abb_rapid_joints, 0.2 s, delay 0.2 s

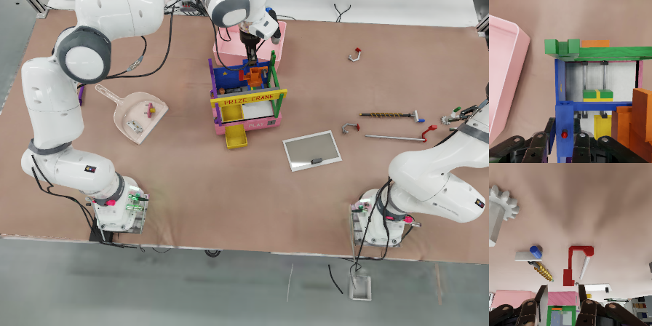R joints -36 47 -29 -93 44 77 11, 351 -854 96, 4 84 -54, -100 3 -3, 36. L joints -11 40 -51 -80 32 108 16, 496 19 259, 2 -2 -100, -98 -22 -1, 20. Camera -207 10 1090, 32 1 -95, 5 -100 1
T_ROB_R: MoveAbsJ [-36.0,46.8,-28.9,-92.9,43.7,76.7,10.8], vmax, fine, tool0;
T_ROB_R: g_MoveTo 35.9;
T_ROB_L: MoveAbsJ [-10.6,39.5,-50.9,-80.2,31.5,107.7,16.0], vmax, fine, tool0;
T_ROB_L: g_MoveTo 20.2;

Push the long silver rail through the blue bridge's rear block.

T_ROB_R: MoveAbsJ [-36.1,47.2,-28.8,-93.4,43.7,75.9,12.6], vmax, fine, tool0;
T_ROB_R: g_MoveTo 35.5;
T_ROB_L: g_MoveTo 0.0;
